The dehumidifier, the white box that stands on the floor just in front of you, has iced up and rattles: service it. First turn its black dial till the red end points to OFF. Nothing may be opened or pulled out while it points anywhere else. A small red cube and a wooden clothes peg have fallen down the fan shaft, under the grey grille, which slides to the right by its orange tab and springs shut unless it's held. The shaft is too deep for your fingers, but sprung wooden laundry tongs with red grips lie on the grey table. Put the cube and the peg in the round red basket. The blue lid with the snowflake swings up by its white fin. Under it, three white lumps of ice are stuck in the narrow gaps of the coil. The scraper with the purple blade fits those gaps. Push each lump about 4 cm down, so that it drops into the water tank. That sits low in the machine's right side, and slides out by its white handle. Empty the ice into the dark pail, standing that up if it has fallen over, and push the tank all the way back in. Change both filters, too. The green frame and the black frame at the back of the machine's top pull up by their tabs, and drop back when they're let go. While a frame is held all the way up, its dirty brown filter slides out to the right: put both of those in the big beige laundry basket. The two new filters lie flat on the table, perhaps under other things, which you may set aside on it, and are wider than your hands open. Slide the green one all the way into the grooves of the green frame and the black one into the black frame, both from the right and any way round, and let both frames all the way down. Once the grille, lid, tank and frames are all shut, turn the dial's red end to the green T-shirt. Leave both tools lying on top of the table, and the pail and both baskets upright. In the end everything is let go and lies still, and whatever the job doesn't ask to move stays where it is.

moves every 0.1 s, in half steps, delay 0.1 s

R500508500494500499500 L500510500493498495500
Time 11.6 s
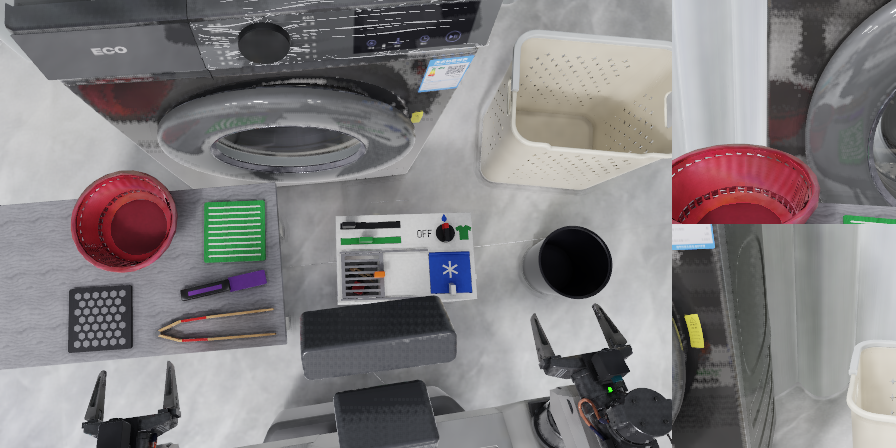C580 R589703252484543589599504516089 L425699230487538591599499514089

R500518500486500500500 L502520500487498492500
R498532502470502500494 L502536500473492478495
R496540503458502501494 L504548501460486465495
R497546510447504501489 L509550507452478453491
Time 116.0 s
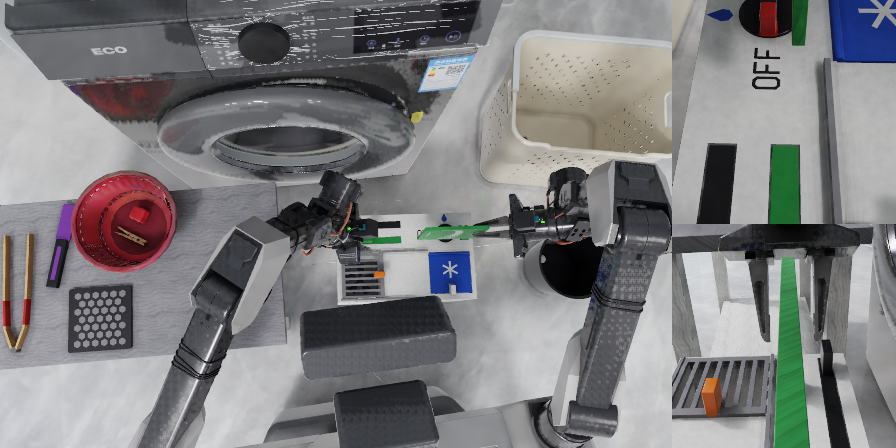C580 R567750290414551497497501600005 L516765288550587501503500400035

R474500501 L506496501
R476494497 L506498499
R490492499 L506498499
R498494502 L504498499
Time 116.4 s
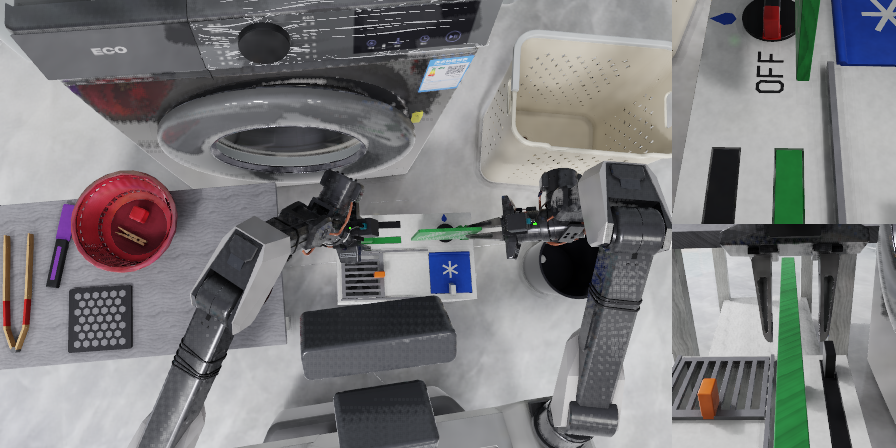C580 R564751289414550497497500600005 L517765289550587502503500400035

R500494502
R500494502
R500494502
R500496502
hold
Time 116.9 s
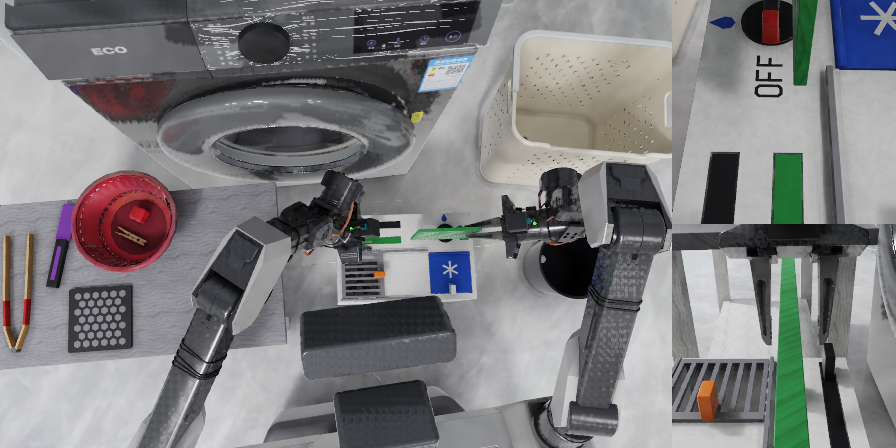C580 R564751290413550497497499600005 L517765289550587502503500400035

hold
hold
L502516500
L504534501
L502552498
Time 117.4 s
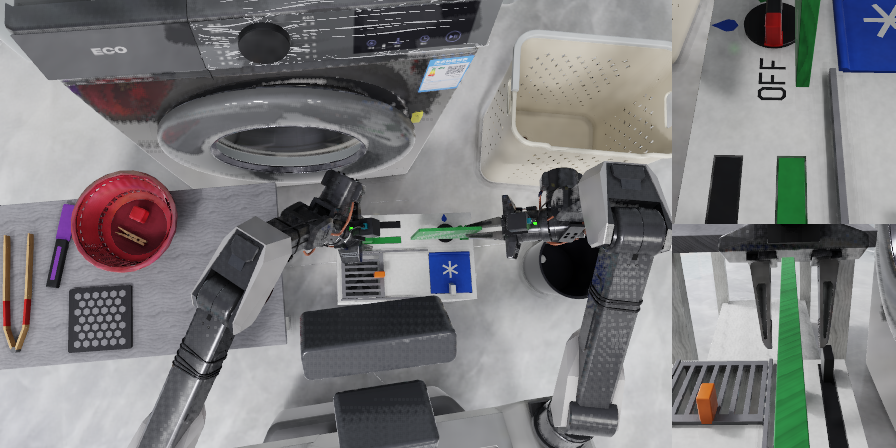C580 R564751290413550498497499600005 L517765289550586502503501400035

L498560498
L496550499
L494538503
L496520503502500502466
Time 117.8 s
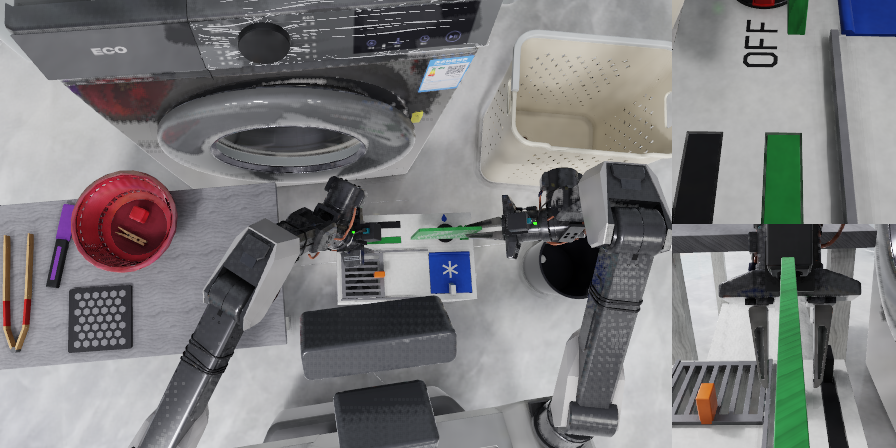C580 R564751290413550498497499600005 L519775288550586501503500400035

L496506503502500502466
L497500506502500500481
L496500501500500500492
L496500499500500500492
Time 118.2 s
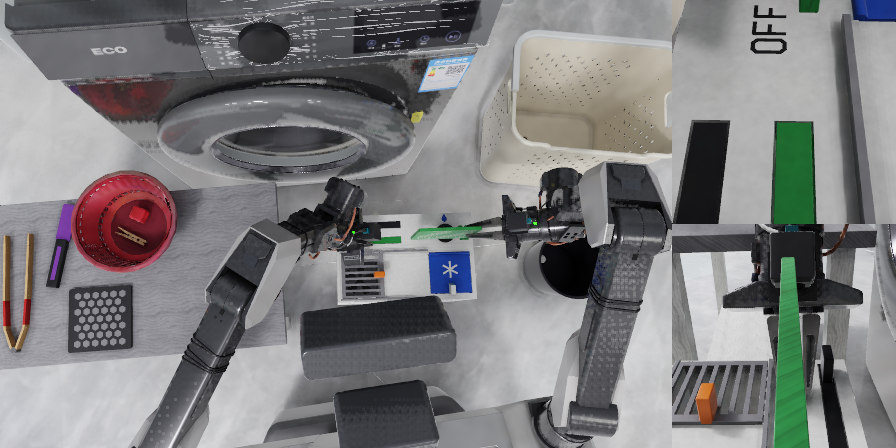C580 R564751290413550498497499600005 L519776289550587503504501400009

L496500499500500500492
hold
hold
hold
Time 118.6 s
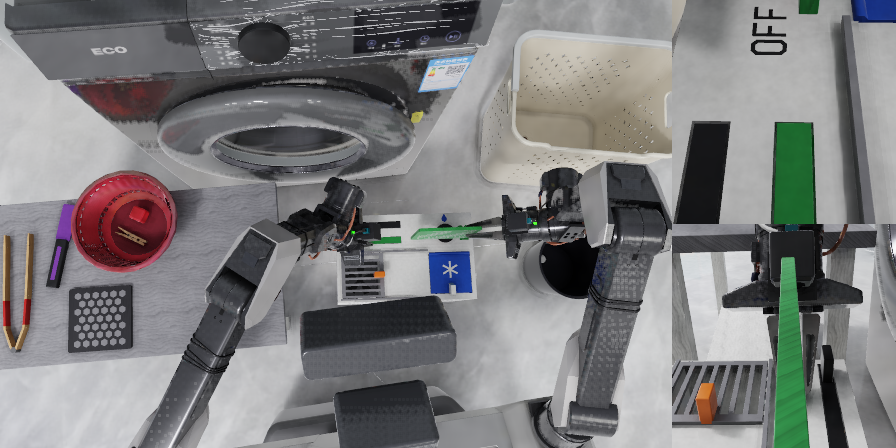C580 R564751290413550498497499600005 L519776289550586503504501400009

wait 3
L498478500
L498456500
L500422500
L500402500
L500390500
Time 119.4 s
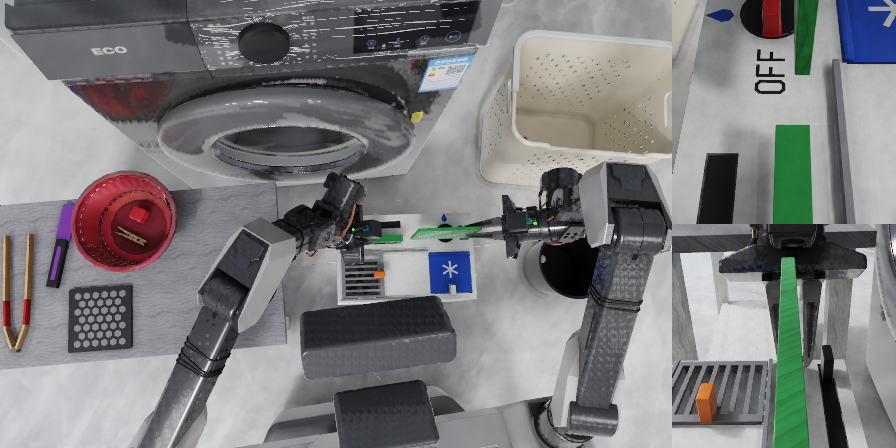C580 R564751290413550498497499600005 L519766289551586502503501400009

L500388500
L500396498
L500404498
L500426498
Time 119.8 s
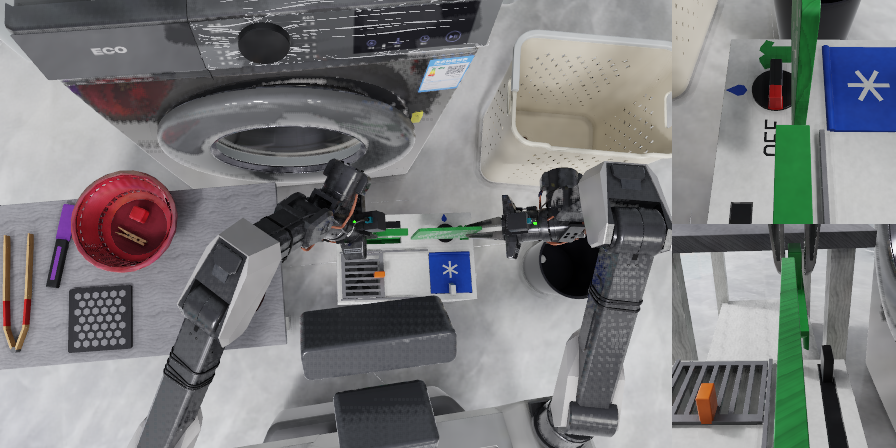C580 R564751290413550498497499600005 L519746289551586503503501400009

L500444498
L500460498
L498468498
L498482498
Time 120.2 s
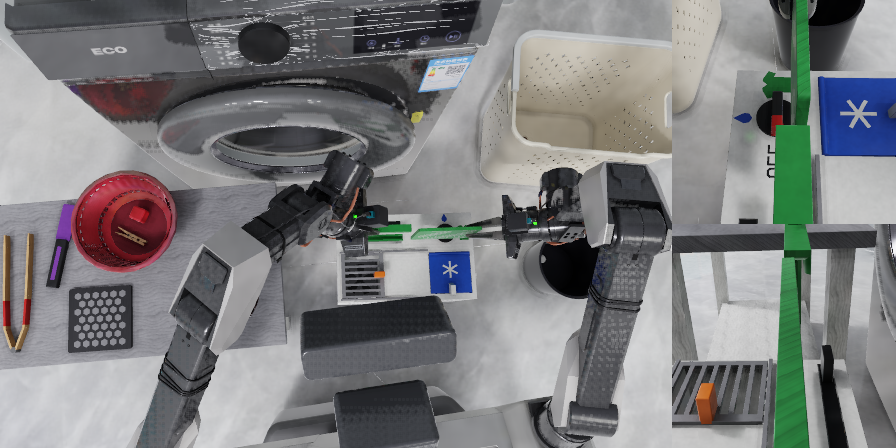C580 R564751290413550498497499600005 L519735289552586503503501400009

L498490498
L499492496
L499494496
L496494498
L496494498
L496494498
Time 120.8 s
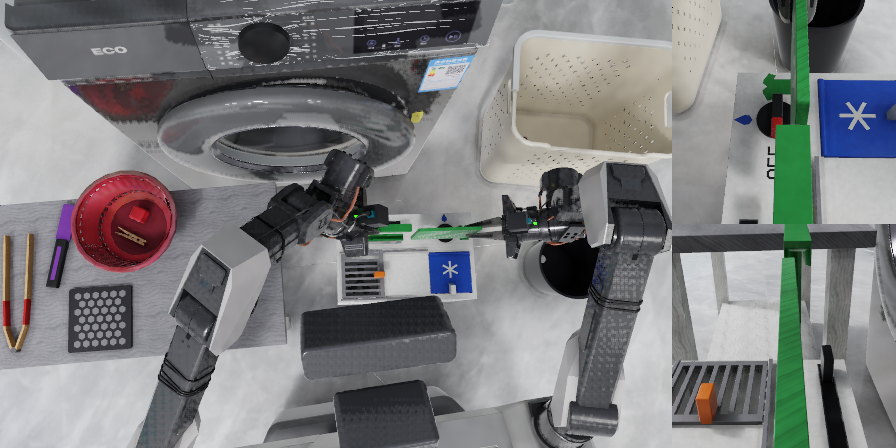C580 R564751290413550498497499600005 L519735289551586503503501400009

L496494498
L496494498
L496494498
L496494498
L496494498
L496494498
R492500503 L496494498
R485500506 L498492500
R487500504 L498492500
R494500499 L496494498
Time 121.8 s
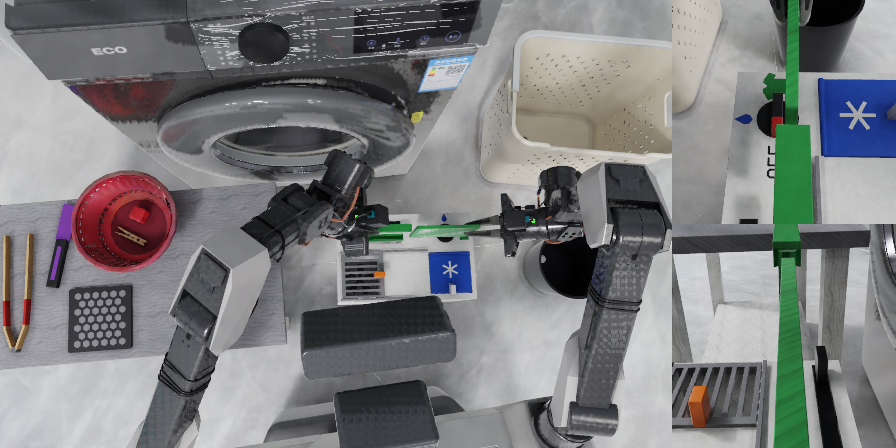C580 R563751291413550499498500600005 L519735289551586503503501400009

L496494498
L496494498
L498494498
L498492500
L498492500
L496494498
L496494498
L498492500
L498492500
L496494498
L496494498
L498492500
R492500499498498498495 L498492500
R484498498 L498492498
R480496499 L496494498
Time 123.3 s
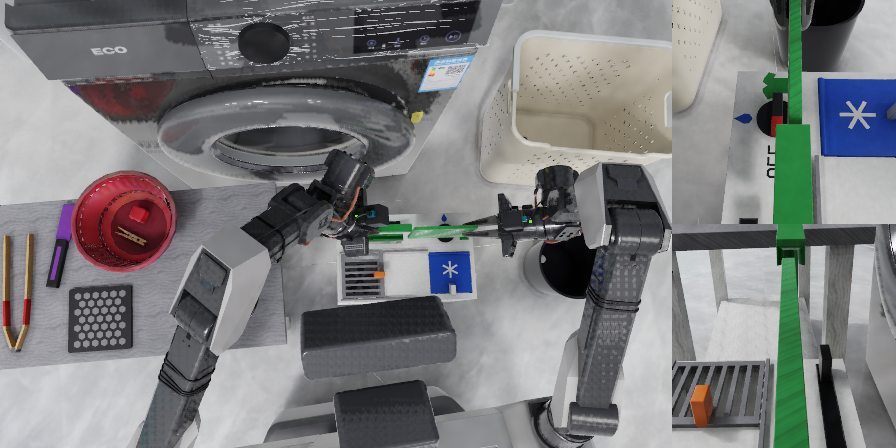C580 R562751290414551497497500600005 L519735289551586503503501400009

R480498499 L498492500
R480500499 L498492500
R478498499 L496494498
R488498498 L496494498
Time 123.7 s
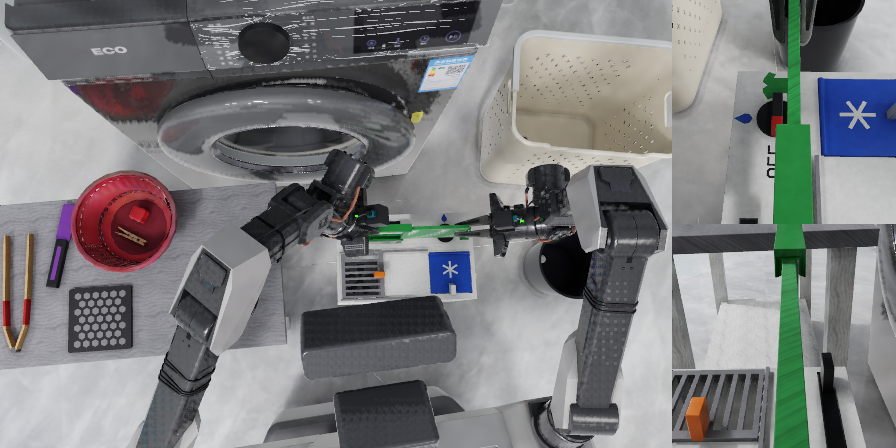C580 R558751290414551497497501600005 L519735289551586503503501400009

R496498499 L498492500
L498492500
L498492500
L498492500
L496494498
L496494498
L498492500
L498492500
L498492500
L498492498
L496492498
L498492500
R486500500 L498492500
R474500499 L498492500
